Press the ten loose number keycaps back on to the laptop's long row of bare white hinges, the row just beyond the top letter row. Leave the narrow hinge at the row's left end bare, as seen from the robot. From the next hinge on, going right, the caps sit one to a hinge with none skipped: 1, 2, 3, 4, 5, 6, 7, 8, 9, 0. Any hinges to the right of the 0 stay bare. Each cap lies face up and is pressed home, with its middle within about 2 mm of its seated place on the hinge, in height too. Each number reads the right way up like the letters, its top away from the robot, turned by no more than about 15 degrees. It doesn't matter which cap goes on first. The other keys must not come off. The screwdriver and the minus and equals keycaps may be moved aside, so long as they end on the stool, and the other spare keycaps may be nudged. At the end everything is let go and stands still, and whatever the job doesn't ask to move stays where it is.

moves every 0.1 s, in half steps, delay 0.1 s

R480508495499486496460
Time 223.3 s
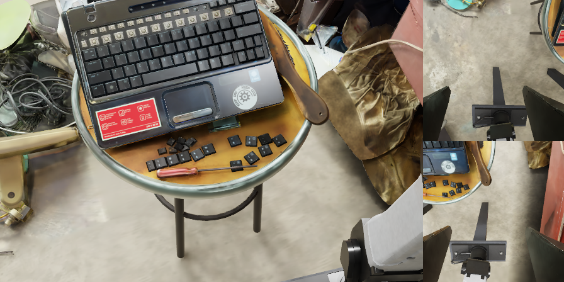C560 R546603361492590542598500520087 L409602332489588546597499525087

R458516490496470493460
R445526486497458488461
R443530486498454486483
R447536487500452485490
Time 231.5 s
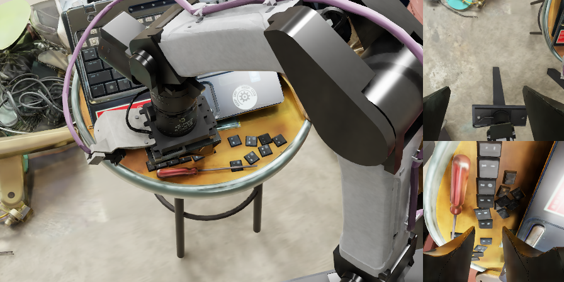C560 R498675350499600501465499594031 L409602332489588546597499525087

R509518494495500495500
R508522492494500493500
R508520492494500493500
R506516492497500495500
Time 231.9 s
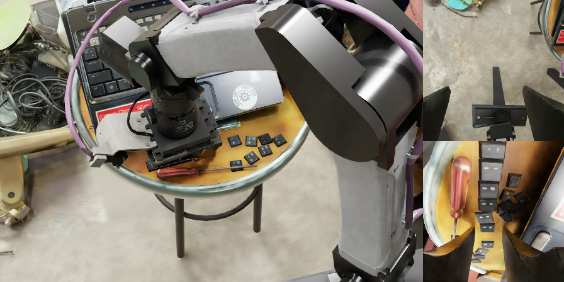C560 R498677350501600499465501594031 L409602332489588546597499525087

R505512495
R505510495
R504512493
R504512493
R504512493
R504510493
R504510493
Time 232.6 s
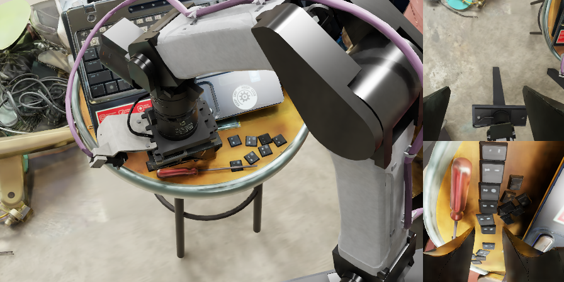C560 R499678349501600499466502594031 L409602332489588546597499525087

R507510494
R507510494
R507510494
R505510495
R504510493497498497488
R506512492497498497488
R508512492495498495483
R511510487493498496489
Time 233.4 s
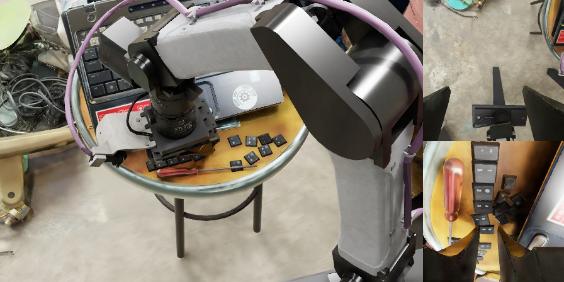C560 R498678351501600501466500594018 L409602332489588546597499525087

R509510485493498496494
R509510485493498496495
R507510486493498496495
R507510488493498498495
R507510488493498498504
R507510486493498498500
R509510485493498496500
R509510485493498496500
R502502493498500499500
R497494503502500501500
R495484503503500505500
R493472506506500507500
R488432516513502509500
R480392526517502510500
R460364554526504514500
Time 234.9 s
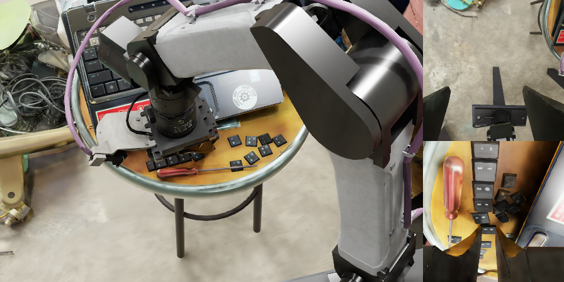C560 R498676351502600501466500594015 L409602332489588546597499525087

R444358579534506518500
R443374589535506516500
R447388590532508512500
R454414584527506507500
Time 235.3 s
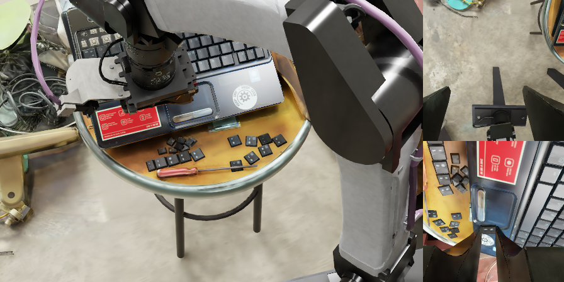C560 R489657363494599515469484594015 L409602332489588546597499525087

R463438578522508505500
R471448572519506501500
R469454572519506503500
R471458570519506503500
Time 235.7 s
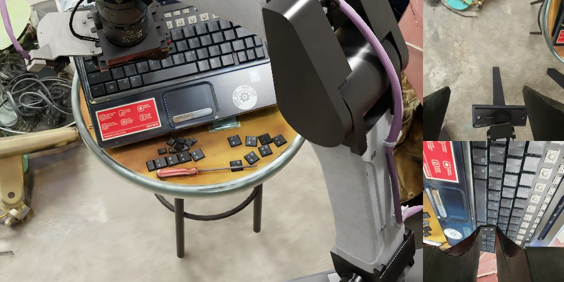C560 R481649375493596526471473592015 L409602332489588546597499525087

R475466562518506504500
R483470552515504502500
R493474535511504501500
R495482528509502502500
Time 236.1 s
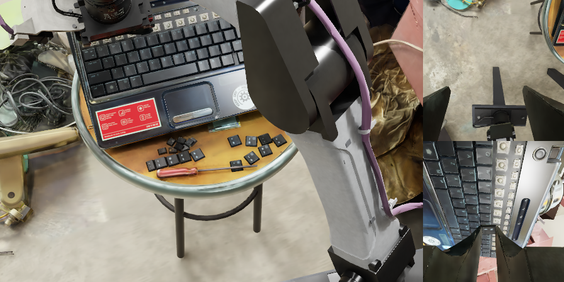C560 R476647384492594533474466591015 L409602332489588546597499525087

R496490524509502502500
R495494522509502502500
R495494522509502504500
R497494519509502502500
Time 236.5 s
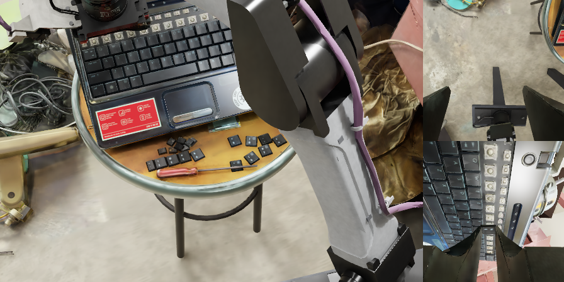C560 R474648386492593535475464590015 L409602332489588546597499525087

R500492515507502502500
R504500509
R506504507
R509508504
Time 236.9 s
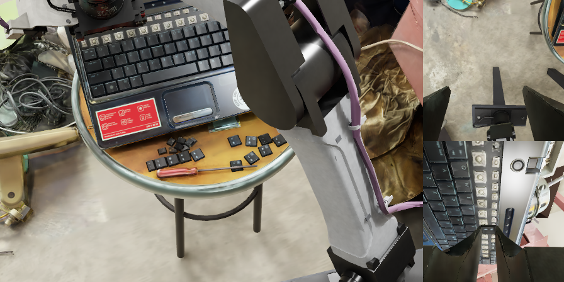C560 R473649388490592538476461589015 L409602332489588546597499525087

R513506501
R511500501
R511498501
R511498501
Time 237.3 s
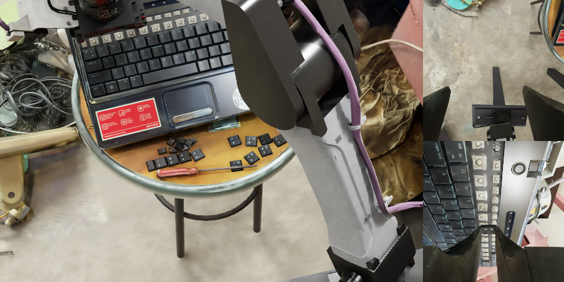C560 R473650388490592538476461589015 L409602332489588546597499525087

R511498501
R511498501
R509496502
R504492501
R502492499
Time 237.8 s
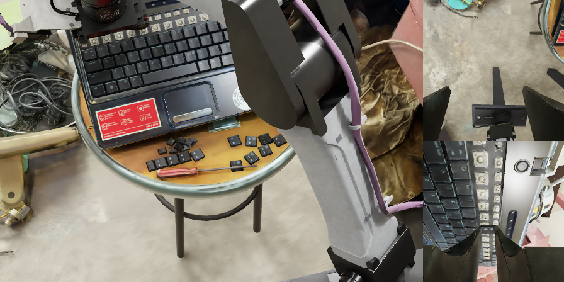C560 R474650389492592538476461589015 L409602332489588546597499525087

R502492499
R500492500
R500490500
R498490501
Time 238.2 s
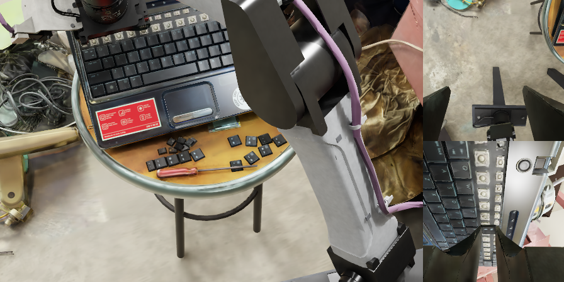C560 R474651388492592538476462589015 L409602332489588546597499525087

R498490501
R500490500
R500490500
R500490500
R500490500
R500492500
R500496500
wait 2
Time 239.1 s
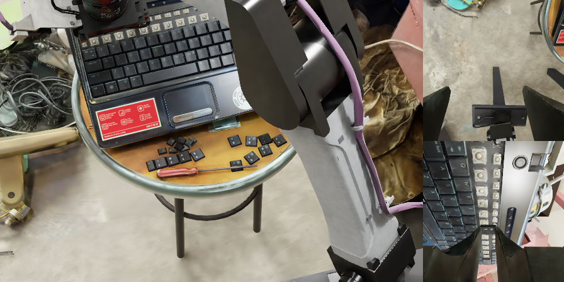C560 R474649389491592538476461589015 L409602332489588546597499525087

hold
R499506498499500498500
R501508498
R501518498497500495500
R501526498494500493500
R501530498494500493500
R501536498494500491500
R501538496494500491500
R501540498492500492500
R501540496492500492500
R499540496492500492500
R501550498492500492500
R503556497489500490500
R505560497489500490500
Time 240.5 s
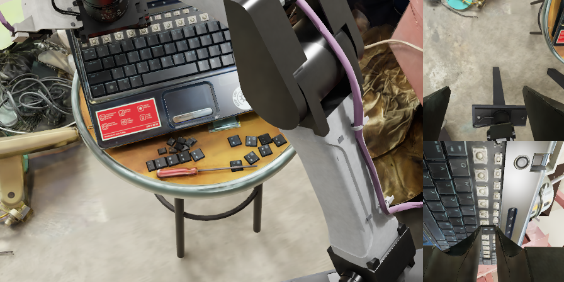C560 R474650389492592538476461589015 L409602332489588546597499525087

R505562497489500490500
R505564497489500490500
R505562497490500492500
R505564497490500492500
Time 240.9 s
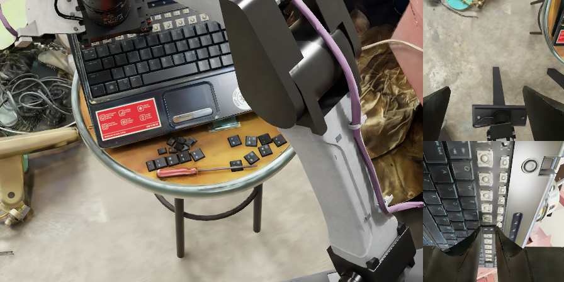C560 R475653389493593537476462589015 L409602332489588546597499525087

R508560498489500490500
R508552498491500490500
R508550498491500490500
R510550497491500490500
R510550497491500490500
R510550497491500490500
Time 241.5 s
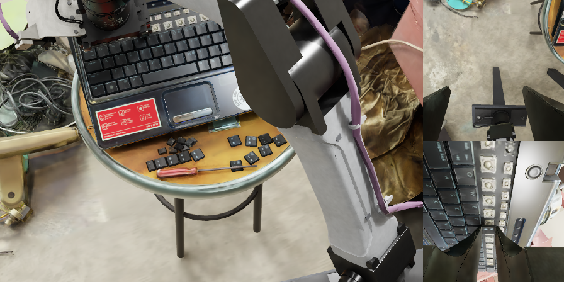C560 R475654388492593537476463590015 L409602332489588546597499525087

R510548497491502490500
R511540495491502490500
R511538493492502492500
R509538496492502492500
R505520497495500495517
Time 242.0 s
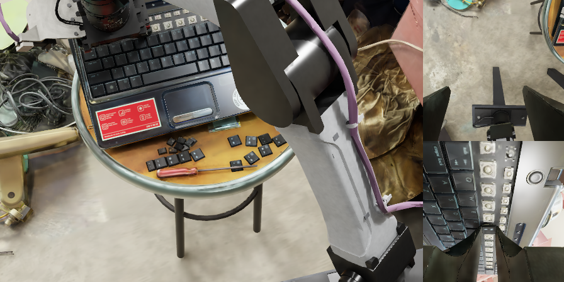C560 R474655389493593537475463589015 L409602332489588546597499525087

R499500498500500500517
R501502498500500500512
R500500506
R498484507505502503500
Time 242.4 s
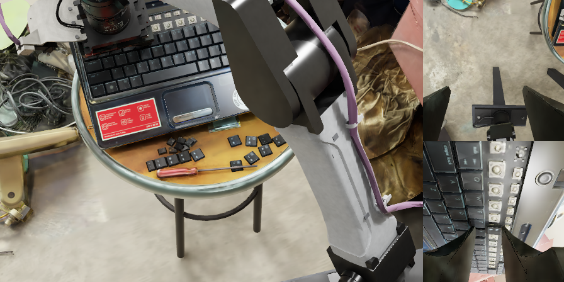C560 R475656388494593535475464590030 L409602332489588546597499525087

R498470507506502507500
R496444509511502512500
R496418509517500516500
R514418484510500514500
R531422459503498512500
R538434440498496509500
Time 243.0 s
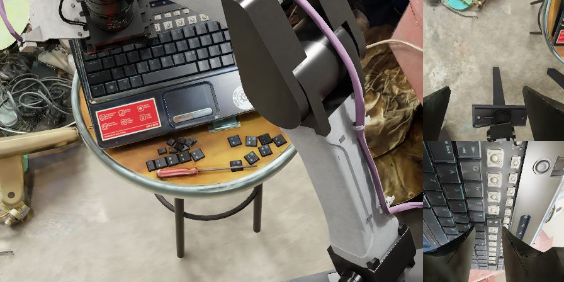C560 R477653387493593536476463590030 L409602332489588546597499525087

R540456432491496506500
R541472429489494505500
R541482429487494505500
R542488431487494507500
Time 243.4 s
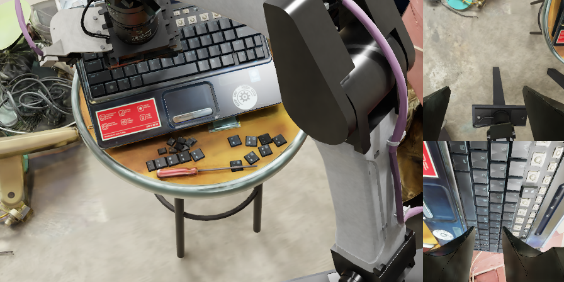C560 R486652377496595530474470592030 L409602332489588546597499525087

R540490434487494507500
R541494435487494507500
R538500438487492507494
R538506438487492507494
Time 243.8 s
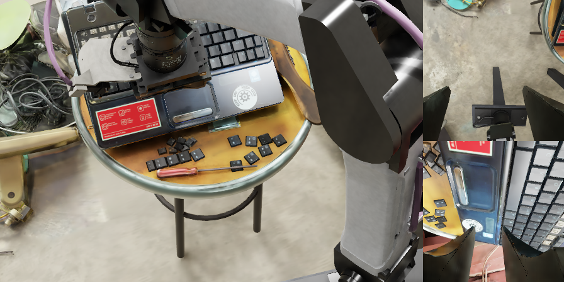C560 R496656366499598521472480594030 L409602332489588546597499525087

R535510443487492507500
R530520449488492509500
R524526457488494509500
R519528462490494509500
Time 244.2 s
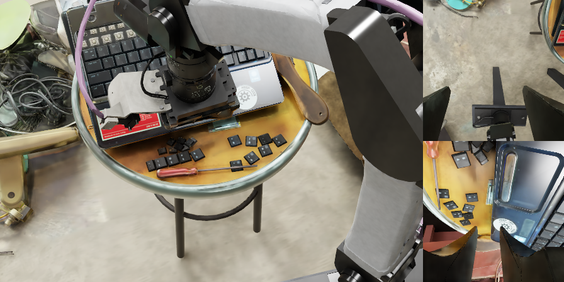C560 R506662356501599511470490595025 L409602332489588546597499525087

R507514473494494510500
R496512486495494512500
R489510497497494511500
R487512499497494511500
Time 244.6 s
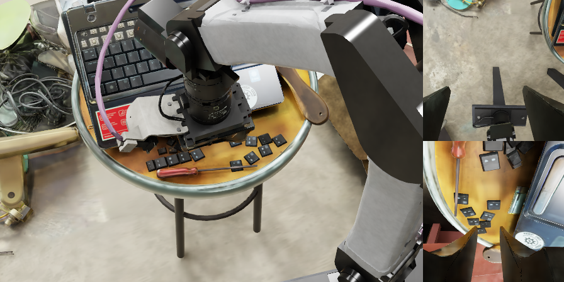C560 R510669352502600505469496595025 L409602332489588546597499525087

R489514497496496509500
R487514499496496507500
R485510504498496507500
R482506509500496506500
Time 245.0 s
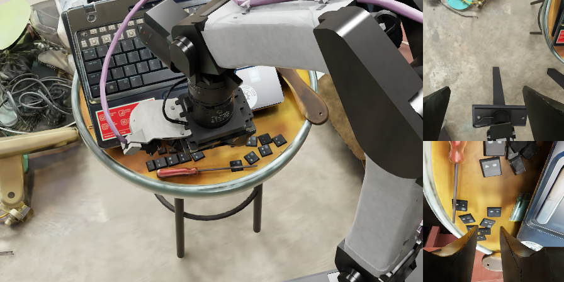C560 R510672352501600503468498595025 L409602332489588546597499525087

R482504511500498508500
R481500513500498508500
R479496516502498508500
R476492512502496508500
